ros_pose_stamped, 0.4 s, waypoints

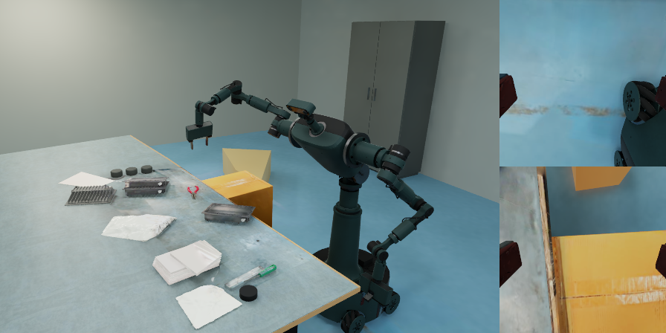R 618 -683 174, -13 -34 -93, -99 9 10, 86. L 307 401 -404, 12 0 -99, 2 -100 1, 86. Base. Camera 1582 1266 826, -53 -78 -34, -83 56 0
right_pose: {position: {x: 0.6184, y: -0.6829, z: 0.1743}, orientation: {x: 0.671, y: -0.718, z: 0.083, w: 0.166}}
right_gripper: {position: 0.0860}
left_pose: {position: {x: 0.3071, y: 0.4013, z: -0.4040}, orientation: {x: 0.998, y: 0.013, z: 0.062, w: 0.003}}
left_gripper: {position: 0.0860}
base: {forward: 0.0000, left: 0.0000, turn_left: 0.000}

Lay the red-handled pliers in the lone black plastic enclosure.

right_pose: {position: {x: 0.7213, y: -0.5796, z: 0.1348}, orientation: {x: 0.608, y: -0.777, z: 0.086, w: 0.136}}
left_pose: {position: {x: 0.3071, y: 0.4013, z: -0.4040}, orientation: {x: 0.998, y: 0.012, z: 0.062, w: 0.003}}
base: {forward: -0.0001, left: 0.0000, turn_left: 0.000}
